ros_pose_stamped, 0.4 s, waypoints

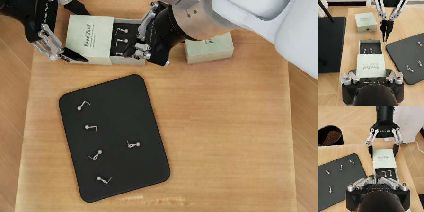R 571 94 534, 4 55 -83, 100 -7 0, 5. L 614 172 491, -1 -57 -82, -100 2 0, 78. Camera 303 2 1160, 28 6 -96, 6 -100 -4
right_pose: {position: {x: 0.5712, y: 0.0941, z: 0.5339}, orientation: {x: -0.700, y: -0.652, z: -0.214, w: 0.196}}
right_gripper: {position: 0.0047}
left_pose: {position: {x: 0.6140, y: 0.1722, z: 0.4913}, orientation: {x: 0.669, y: -0.680, z: 0.213, w: 0.213}}
left_gripper: {position: 0.0781}

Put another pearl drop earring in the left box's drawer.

right_pose: {position: {x: 0.5944, y: 0.1017, z: 0.5229}, orientation: {x: -0.707, y: -0.641, z: -0.222, w: 0.200}}
right_gripper: {position: 0.0000}
left_pose: {position: {x: 0.6138, y: 0.1723, z: 0.4912}, orientation: {x: 0.668, y: -0.680, z: 0.213, w: 0.213}}
left_gripper: {position: 0.0714}
